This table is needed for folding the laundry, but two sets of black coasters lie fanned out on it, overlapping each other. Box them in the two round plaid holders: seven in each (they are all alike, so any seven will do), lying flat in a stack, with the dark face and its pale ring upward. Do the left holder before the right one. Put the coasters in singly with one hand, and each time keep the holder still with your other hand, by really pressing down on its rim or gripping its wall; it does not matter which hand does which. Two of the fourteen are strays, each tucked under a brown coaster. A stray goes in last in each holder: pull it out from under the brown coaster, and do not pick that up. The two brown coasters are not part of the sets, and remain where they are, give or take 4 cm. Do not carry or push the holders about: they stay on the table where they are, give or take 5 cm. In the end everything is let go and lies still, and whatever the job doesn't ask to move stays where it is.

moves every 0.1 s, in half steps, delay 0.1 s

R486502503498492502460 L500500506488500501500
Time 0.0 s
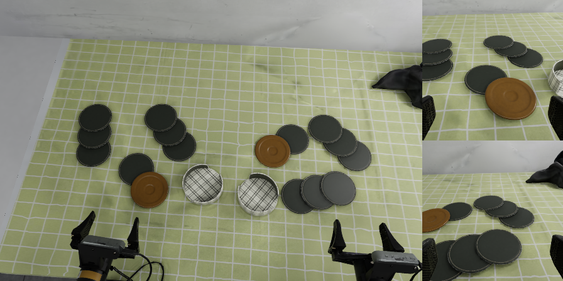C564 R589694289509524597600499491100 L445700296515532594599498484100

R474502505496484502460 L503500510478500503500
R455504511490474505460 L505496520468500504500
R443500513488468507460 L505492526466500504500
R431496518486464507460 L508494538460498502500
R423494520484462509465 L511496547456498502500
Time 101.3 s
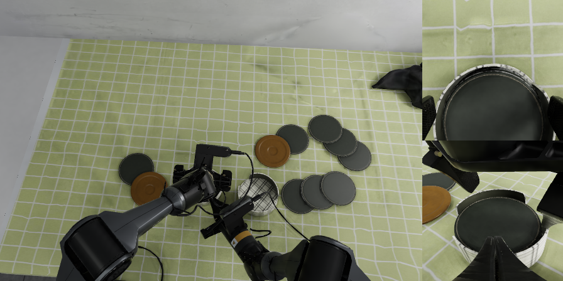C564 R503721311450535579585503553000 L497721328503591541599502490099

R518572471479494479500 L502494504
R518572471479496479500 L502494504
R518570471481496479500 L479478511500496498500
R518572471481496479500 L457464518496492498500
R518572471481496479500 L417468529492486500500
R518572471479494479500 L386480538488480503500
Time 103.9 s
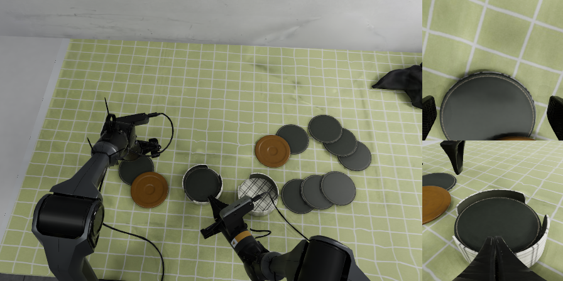C564 R503721311450535579585502553000 L448726343497599515597500523098

R518570471479496479500
R518570471479496479500
R518570471479494479500
R518570471479494479500
R519570473479496479500
R518570471479496479500
R518570471479494479500
R518570471479494479500
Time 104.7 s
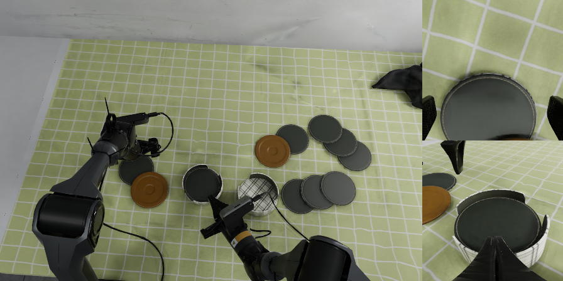C564 R503721311450535579585502553000 L447726343496599516597500523098

R518570471479496479500
R518570471479496479500
R519570473479496479500 L492512508
R518570471479496479500 L489522519
R518570471479496479500 L491520517
R518570471479494479500 L495518514
R518570471479494479500 L496520508
R519570473479496479500 L500518502
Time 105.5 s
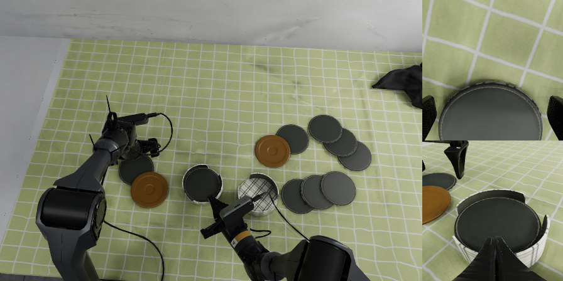C564 R503721311450535579585503553000 L446730344496599514597501524098

R518570471479496479500 L500514496
R518570471479494479500 L501510486
R518570471479494479500 L503506484
R518570471479496479500 L503504482
R518570471479496479500 L503506478
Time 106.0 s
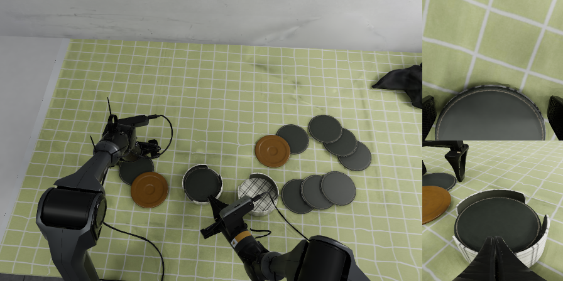C564 R503721311450535579585503553000 L446731344496599516597500523098

R519570473479496479500 L505506476
R518570471479494479500 L505504478
R518570471479496479500 L505504480
R518570471479496479500 L505504482
R519570473479496479500 L503504486498498498495
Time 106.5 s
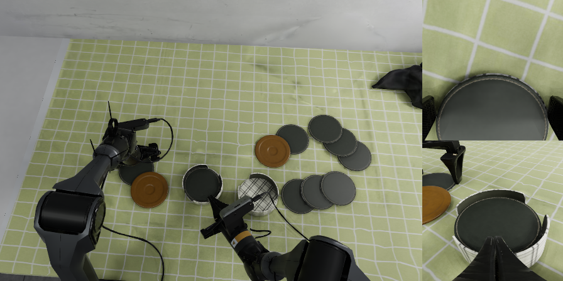C564 R503721311450535579585503553000 L447731342496599516597500523098

R519570473479496479500 L503504488498498498495
R518570471479494479500 L503504490498498498490
R518570471479496479500 L503504490498498498495
R518570471479496479500 L501504490498500498495
R518570471479494479500 L501504490498500498495
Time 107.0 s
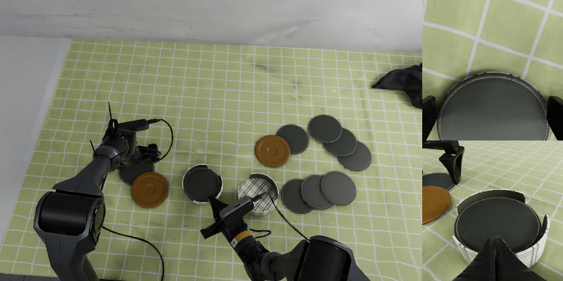C564 R503721311450535579585503553000 L447731341496599516597501523096

R518570471479496479500 L503504490498500498505
R519570473479496479500 L503504490
R518570471479494479500 L503504490
R518570471479496479500 L503504490
R518570471479496479500 L503504490
R518570471479494479500 L501504490
R519570473479496479500 L501504490
R519570473479496479500 L502504494
R518570471479496479500 L502504494
R518570471479496479500 L502504494
